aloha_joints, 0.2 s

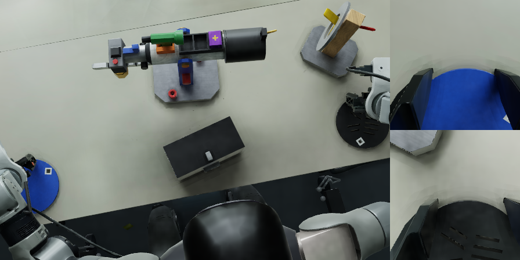R joints -18 -75 11 19 80 60 -4, 257 -374 12, 40 -10 -91, -22 -98 1, 63. L joints -22 56 20 17 -38 84 -7, 267 387 12, 40 14 -91, 34 -94 0, 59. Camera 77 42 933, 20 -4 -98, -21 -98 0
[-0.390, 0.977, 0.358, 0.296, -0.661, 1.473, -0.122, 0.71, -0.317, -1.308, 0.199, 0.327, 1.393, 1.043, -0.064, 0.75]

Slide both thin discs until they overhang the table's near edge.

[-0.225, 0.918, 0.544, 0.061, -0.846, 1.610, 0.073, 0.72, -0.041, -1.367, 0.046, 0.128, 1.550, 0.984, -0.170, 0.74]
